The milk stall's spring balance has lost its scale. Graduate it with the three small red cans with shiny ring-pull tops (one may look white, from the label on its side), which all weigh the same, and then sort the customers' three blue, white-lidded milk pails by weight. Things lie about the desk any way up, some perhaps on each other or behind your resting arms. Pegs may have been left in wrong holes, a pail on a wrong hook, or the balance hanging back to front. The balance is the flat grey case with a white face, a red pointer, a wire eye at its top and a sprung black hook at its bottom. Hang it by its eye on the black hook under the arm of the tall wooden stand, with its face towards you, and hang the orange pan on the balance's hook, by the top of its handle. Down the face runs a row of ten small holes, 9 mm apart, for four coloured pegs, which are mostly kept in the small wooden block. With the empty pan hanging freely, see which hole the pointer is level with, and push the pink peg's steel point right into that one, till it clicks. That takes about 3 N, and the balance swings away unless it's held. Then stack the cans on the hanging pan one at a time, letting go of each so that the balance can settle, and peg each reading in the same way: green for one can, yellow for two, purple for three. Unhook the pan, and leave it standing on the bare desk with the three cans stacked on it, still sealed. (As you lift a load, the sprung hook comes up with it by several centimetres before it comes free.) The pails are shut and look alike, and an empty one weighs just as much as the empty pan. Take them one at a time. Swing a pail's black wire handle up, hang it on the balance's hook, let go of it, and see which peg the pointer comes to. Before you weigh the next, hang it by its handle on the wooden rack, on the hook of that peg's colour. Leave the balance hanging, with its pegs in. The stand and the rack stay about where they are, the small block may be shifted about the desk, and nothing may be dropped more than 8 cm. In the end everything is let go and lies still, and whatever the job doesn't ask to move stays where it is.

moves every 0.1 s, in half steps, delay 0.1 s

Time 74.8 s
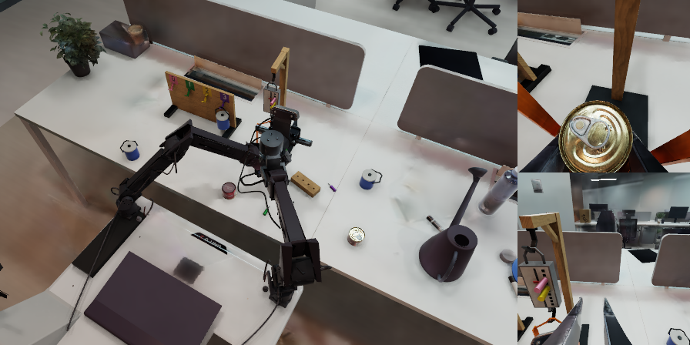C553 R528708460539502592592499461020 L512779494510542590599503487052

L506512498
L506508498
L506506498
L506506498
L506506498
L504506498
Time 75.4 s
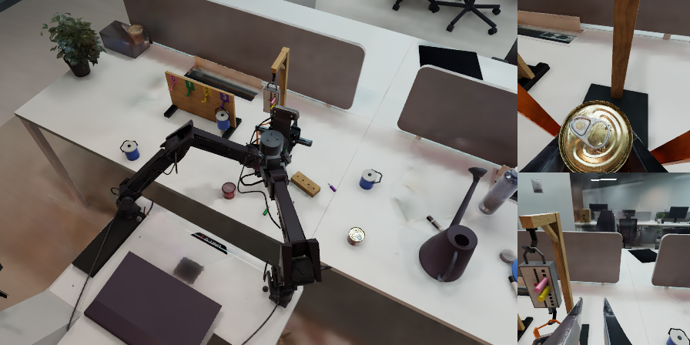C553 R528708460539502592592499461020 L512780494511542590599503487052

L502504500
hold
hold
hold
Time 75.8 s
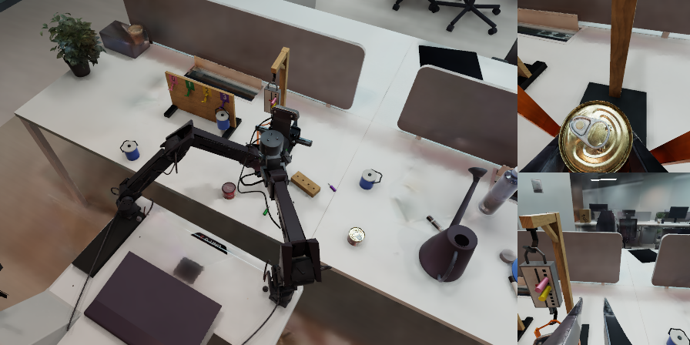C553 R528708460539502592592499461020 L512781494512543589599502486052

L500500498500500500516
L500500500500500500516
L500500500500500500512
hold
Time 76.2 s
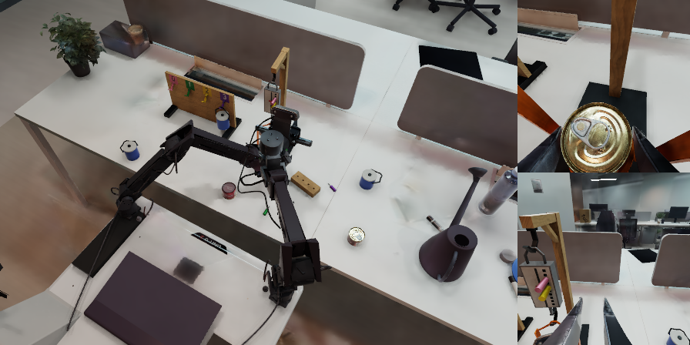C553 R528708460539502592592499461020 L512781494512544589599502486065

hold
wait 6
L495496470
L493490442
L490488444
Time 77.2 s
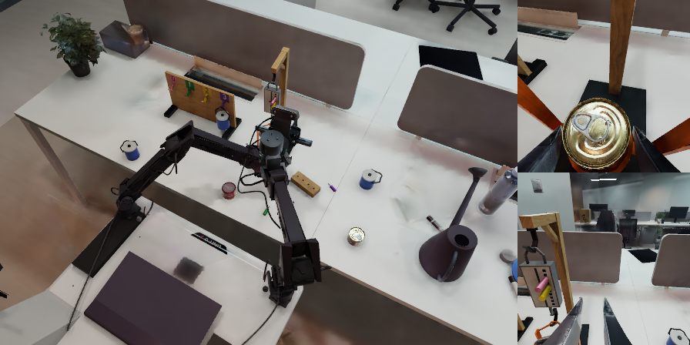C553 R528708460539502592592499461020 L512782491512544589599503485066

L482468463504512494500
L471456481506522490500
L478444495507532486500
L486444501507540484500
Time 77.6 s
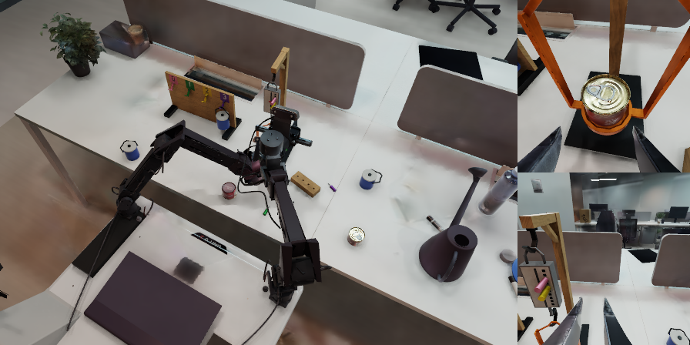C553 R528708460539502592592499461020 L507777483525542587596501473066

L488446505507544484500
L488446507507544484500
L490444506509546484500
L490446504509546486500
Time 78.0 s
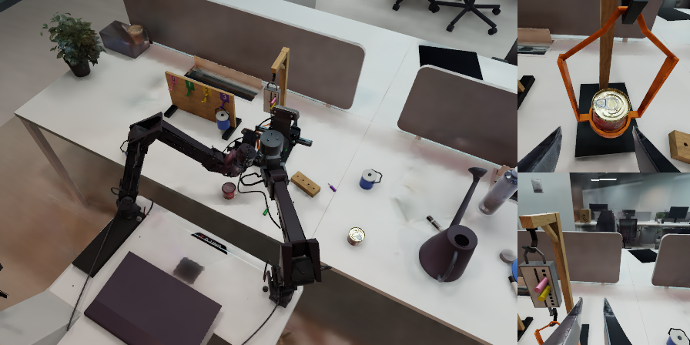C553 R528708460539502592592499461020 L502770484547538580587495451066

R479514513 L492448504509546486500
R457528528 L492448504507546486500
R465522521 L500464500504532490500
R467522519 L502468498504526490500
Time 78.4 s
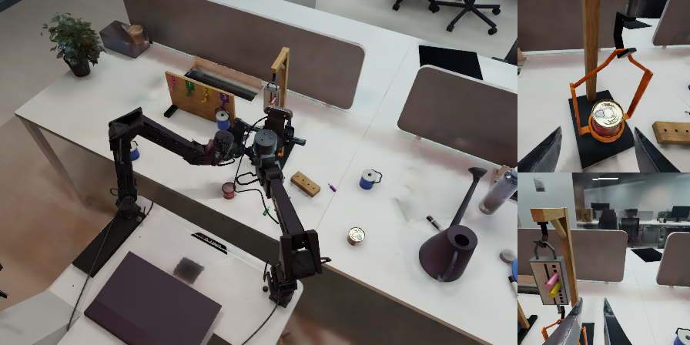C553 R521712464537503593593498463020 L499761486570531564569491428066

R459524524 L500472498504528492500
R444536534500500500500 L496464502504530490500
R467520521 L500470500504520490500
R469514519 L500466500504526490500
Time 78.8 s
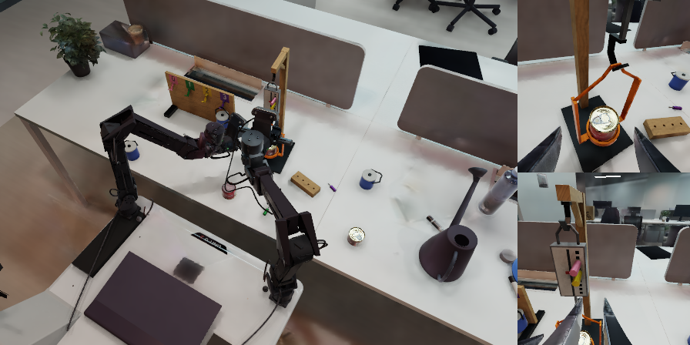C553 R512719469537504593593497463020 L498758487580528554558490419066

R457516526 L496460502507538488500
R465518521 L496464504506528490500
R490506506 L502464500506532490500
R504490498 L502458500507540488500
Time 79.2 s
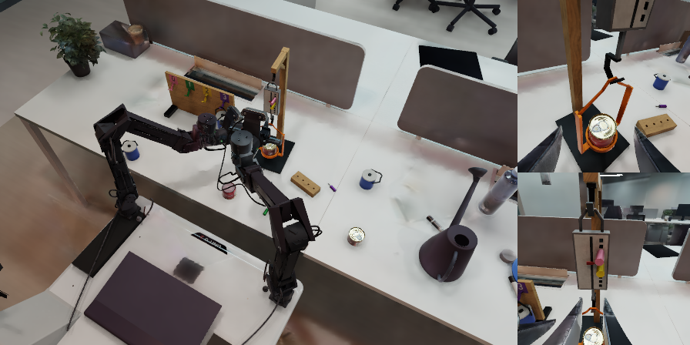C553 R507722473537503593593497463020 L497754488588524541544489411066

R504492498 L500448510507546486500
R502494498 L502448506507548486500
R502494498 L506452502507548486500
R502496498 L506460502507548488500
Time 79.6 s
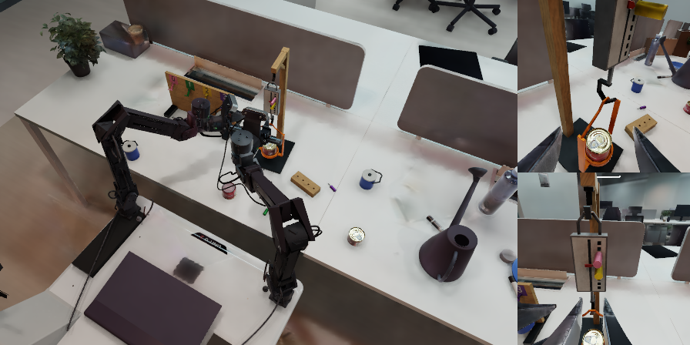C553 R507721473538503593593498462020 L497745492597515517519489402066

L506460506506548490500
L506458506506548490500
L504460506507548488500
L504460508507550488500
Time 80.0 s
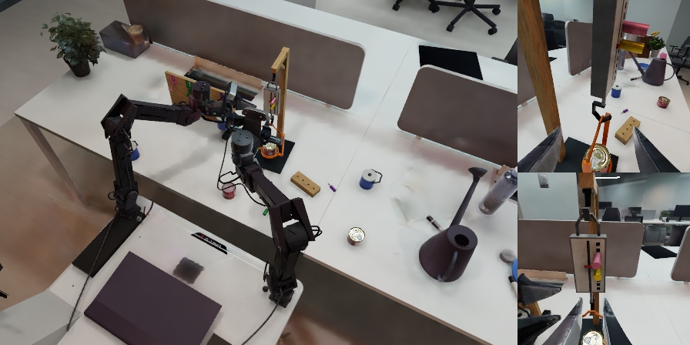C553 R507721473538502592592498462020 L499737495599508490490492401066

L514464503506546490500
L522468497504540492500
L516482491502526496500
L517494485500512498500
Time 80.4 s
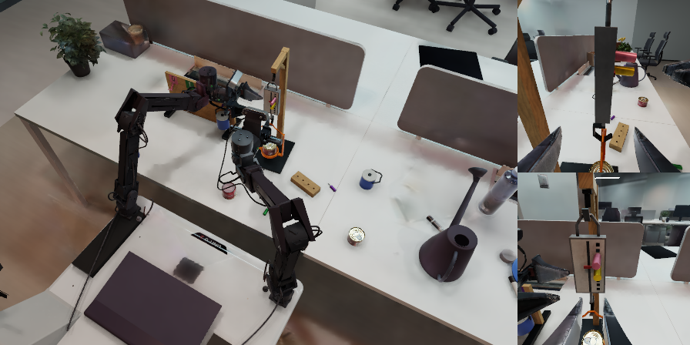C553 R507721473538502592592498462020 L503731498594502466466497406066

L521496483
L525496485
L520494493
L516494497
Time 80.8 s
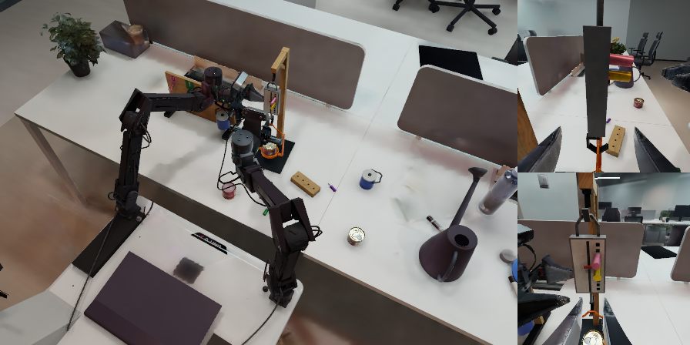C553 R507721473538502592592498462020 L507731495593502462462497407066

L514496495
L514498493
L514498493
L512498495
